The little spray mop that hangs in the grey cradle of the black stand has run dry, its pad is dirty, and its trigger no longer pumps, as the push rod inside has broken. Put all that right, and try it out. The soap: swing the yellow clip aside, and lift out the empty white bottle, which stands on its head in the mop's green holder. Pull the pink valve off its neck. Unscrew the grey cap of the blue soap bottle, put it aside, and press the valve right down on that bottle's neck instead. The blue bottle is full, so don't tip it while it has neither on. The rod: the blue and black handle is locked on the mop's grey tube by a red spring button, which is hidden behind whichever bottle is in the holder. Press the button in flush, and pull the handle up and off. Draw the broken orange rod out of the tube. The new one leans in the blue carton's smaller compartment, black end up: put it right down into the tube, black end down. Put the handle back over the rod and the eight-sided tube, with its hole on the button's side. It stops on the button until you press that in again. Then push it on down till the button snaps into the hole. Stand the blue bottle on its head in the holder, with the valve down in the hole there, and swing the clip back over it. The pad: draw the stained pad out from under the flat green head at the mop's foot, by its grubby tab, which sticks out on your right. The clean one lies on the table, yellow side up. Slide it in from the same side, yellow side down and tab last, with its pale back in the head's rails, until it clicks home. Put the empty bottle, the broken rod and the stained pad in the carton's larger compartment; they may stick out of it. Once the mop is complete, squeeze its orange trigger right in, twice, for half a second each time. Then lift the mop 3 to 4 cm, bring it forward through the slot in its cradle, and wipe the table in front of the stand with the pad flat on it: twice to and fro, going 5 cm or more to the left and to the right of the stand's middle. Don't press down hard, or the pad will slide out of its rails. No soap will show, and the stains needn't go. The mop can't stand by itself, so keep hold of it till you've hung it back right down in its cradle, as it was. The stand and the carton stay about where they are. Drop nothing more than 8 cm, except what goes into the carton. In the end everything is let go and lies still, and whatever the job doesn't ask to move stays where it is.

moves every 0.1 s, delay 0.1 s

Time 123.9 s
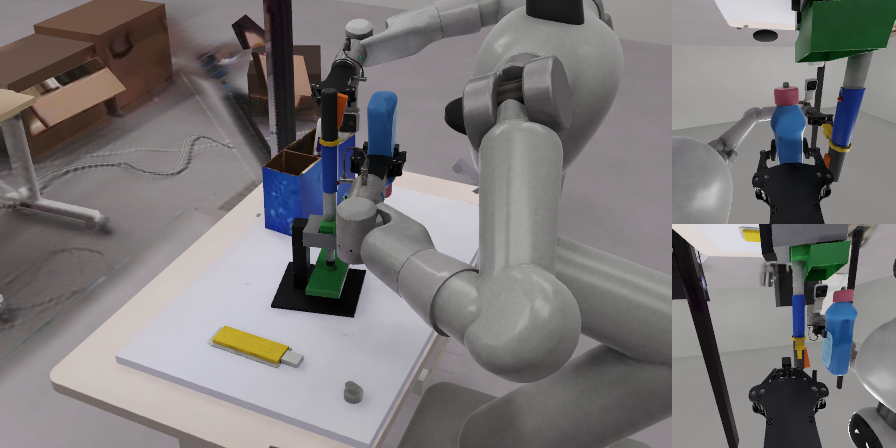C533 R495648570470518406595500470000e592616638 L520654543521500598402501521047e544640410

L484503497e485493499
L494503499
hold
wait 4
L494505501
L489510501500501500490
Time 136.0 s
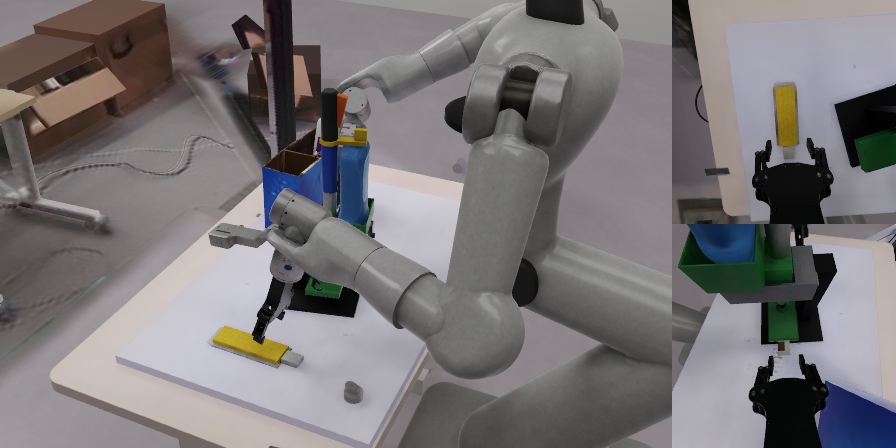C533 R503718578486575435402500521046e583631631 L470722503475596513545499589064e538662436

L500501498
L500501498
L500501498
L499501498
L499501498
L499501498
L500501498
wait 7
R500506495 L497510501
R500512490 L495519502
R502514488 L497521503
R503513490 L498516502e483490493
R503509493 L499510502e481487490
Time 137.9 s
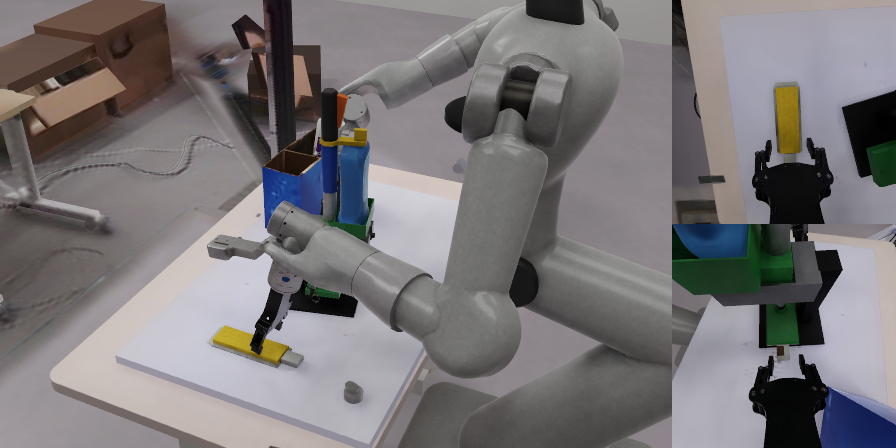C533 R502721575486575435402500521046e582633629 L469728504475596513544499590064e537661436

R502508494 L497508499
R502507494 L498508502
R502507494 L498508502e487493497
R502507495 L498506502e486491496
R502506496 L497505499
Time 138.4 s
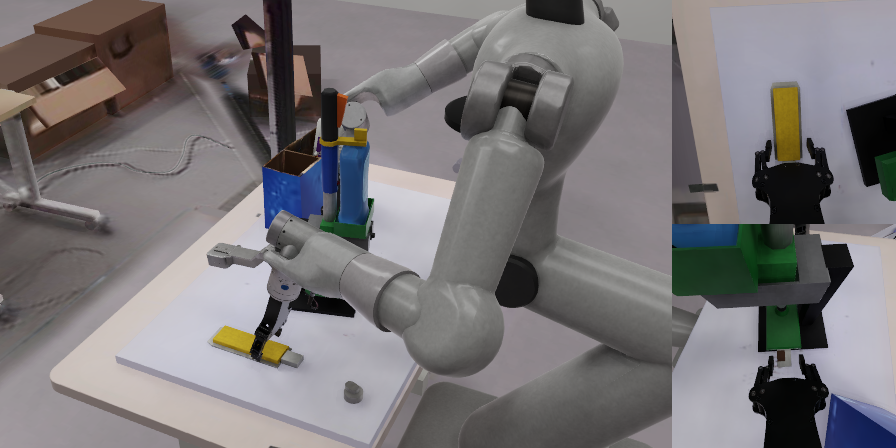C533 R502724572486575435402500521046e581634628 L468733504475596513544499590064e531657433

R502506495 L498506501
R502506495 L499506502
R502505497 L499504502e491495499
R502503499500499499460 L500502503500500499460e491494498
R502502499500499499460 L499500499499500500460
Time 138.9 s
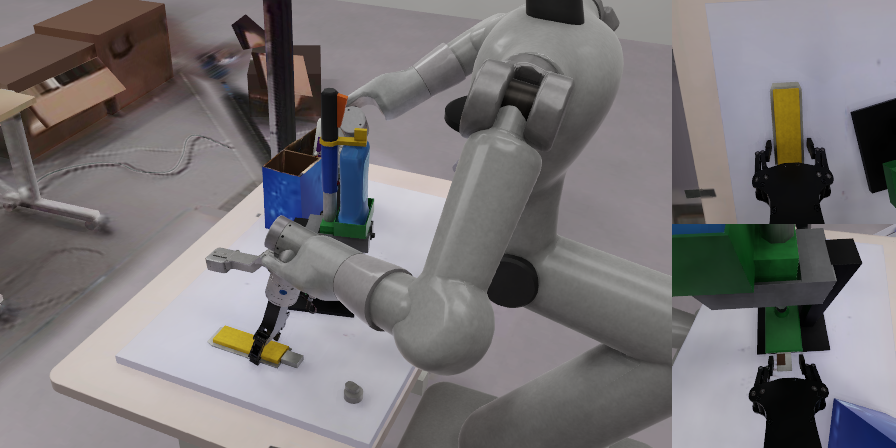C533 R502726571486575435402500521041e580635627 L468735505475596513544499590059e528656433

R503501499500499500466 L499499500500500500460
R502501499500500500475 L500500500500500500460
R502501499500500500475 L501500501500500500460
R502501499500499500475 L501500501500500500460
R502501499
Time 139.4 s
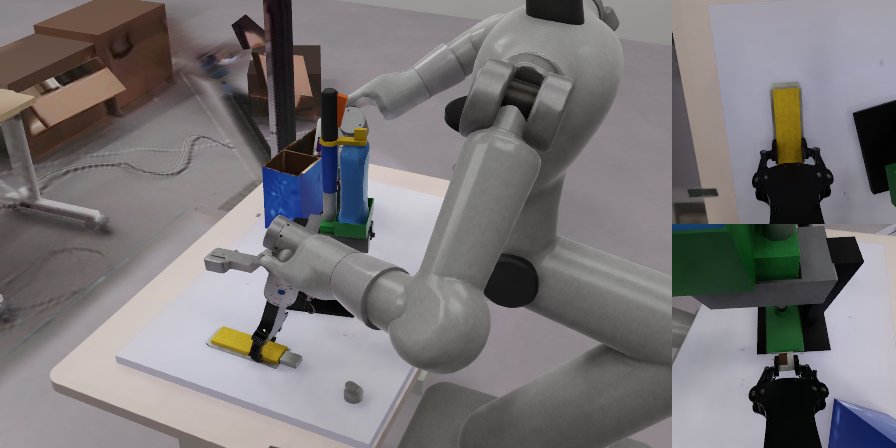C533 R502726571486575436402500521026e579636627 L467735504475596512544500590043e527655433

R502501499
R503501499
R503501499 L501500502
R502501499 L501500502
R502501500
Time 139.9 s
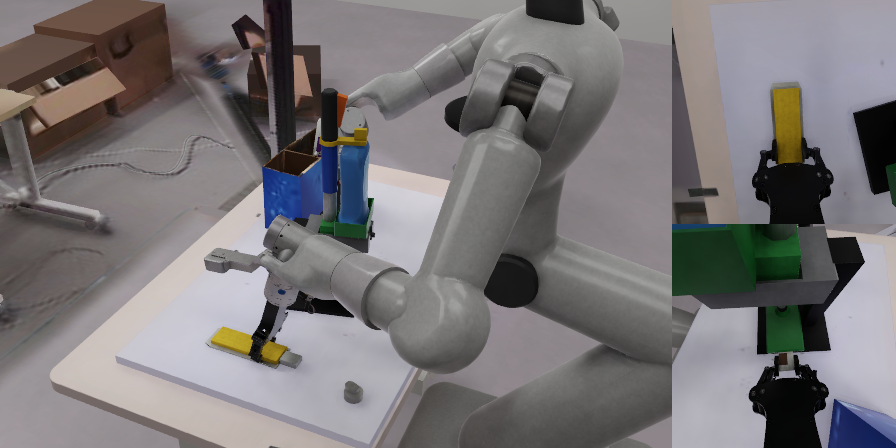C533 R502726571486575435402500521026e579636627 L467735504475596512544500590043e527655433

R502501500
R502501499
R502501499
R502501500
R502501500
R502501499
R502501499
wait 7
R502500505
R502500510
R503500516 L500489500501500502490
R503500520 L500478500502500504490
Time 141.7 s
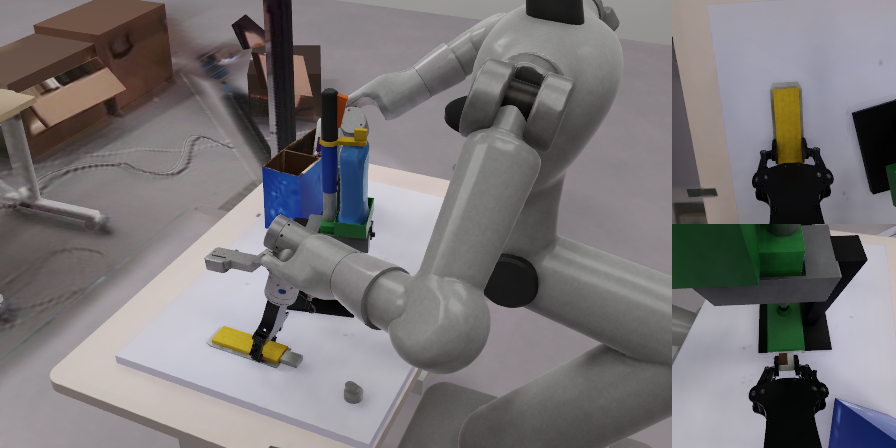C533 R503726572487575435402500520026e580635627 L468734505475596512544500590043e527654431

R504500528 L502467500511500507490e508479468
R505499532 L507461502520500509490e516467455
R505499534501503500490 L513466499524501510490
R506499534500503500490 L518473501527501509490
R506499534500503500490 L522477499527502508490
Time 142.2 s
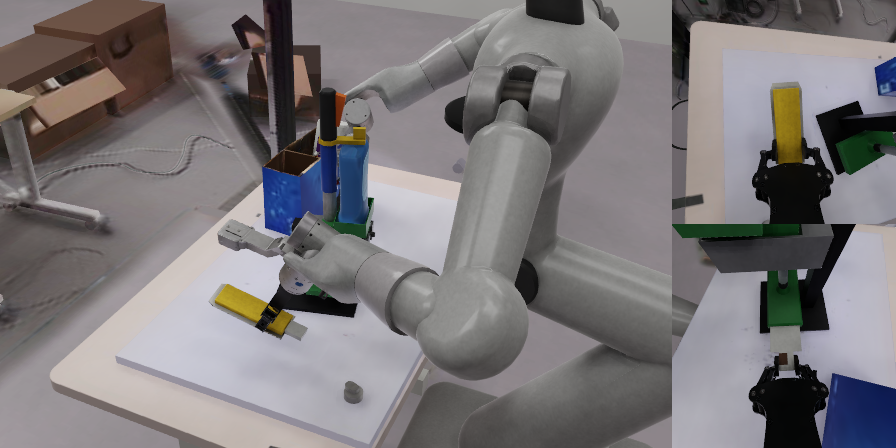C533 R506726584486575435402500521026e583633629 L471717509463582543546476586043e534642416

R507500534500503500490 L524478499527503508490
R509500533501504500490 L529478499527504508490
R510500533501505500490 L533478498527504508490
R512499532500506500490 L540476496526507509490
R513499531500507500490 L546474496525509509490
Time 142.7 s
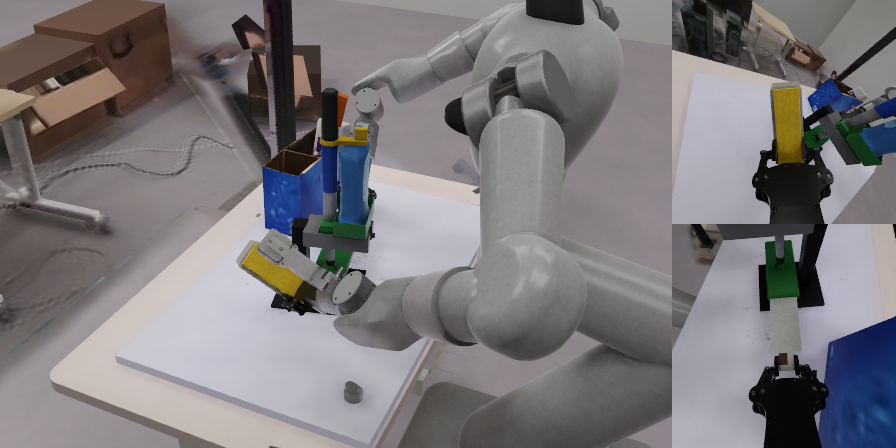C533 R511726599483575436403500526026e588631632 L484702511458542580558444559043e544627404

R512499529500506500490 L550469496522511507490e524496496
R510499526500505501490 L551465498519512506490e521494496
R509489517504505500490 L545458503518511506490
R509479510508506498490 L541454507517510505490
R509473509512498504490 L534447515519509505490
